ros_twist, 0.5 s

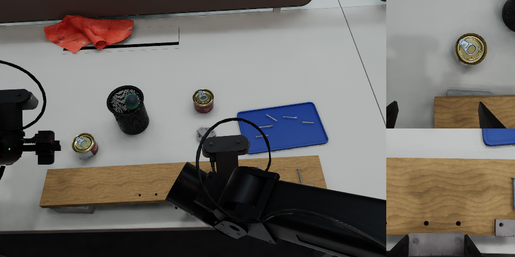R 222 -21 96, 50 4 -86, 7 -100 0, 46. L 292 352 143, 48 0 -88, 1 -100 1, 66. Camera -3 -10 691, 53 7 -85, 3 -100 -7

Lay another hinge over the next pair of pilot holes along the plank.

right_twist: {linear: {x: 0.001, y: 0.000, z: -0.002}, angular: {x: 0.00, y: 0.00, z: 0.00}}
right_gripper: {position: 0.041}
left_twist: {linear: {x: 0.000, y: 0.000, z: 0.000}, angular: {x: 0.00, y: 0.00, z: 0.00}}
left_gripper: {position: 0.066}
